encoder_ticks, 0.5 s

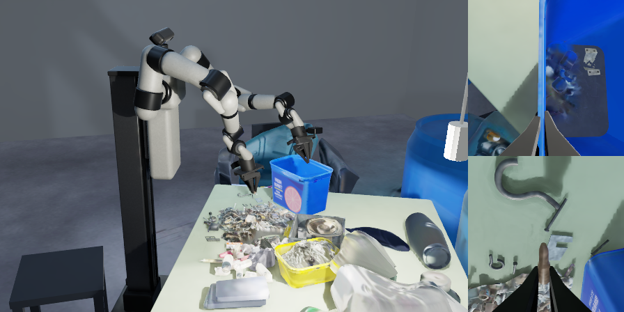R joints -79 21 -113 -104 10 41 -24, 337 -50 47, 22 -1 -98, 80 58 17, 10. L joints -36 24 -35 -98 32 64 -19, 542 18 153, 33 -48 -81, -75 -66 9, 3. Camera 447 -1814 831, -10 93 -34, 99 10 0
1150,2292,758,865,2162,2519,1773,10,1641,2323,1646,933,2418,2780,1830,3

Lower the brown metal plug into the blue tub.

1145,2295,763,859,2171,2528,1772,0,1641,2323,1646,933,2418,2780,1830,0
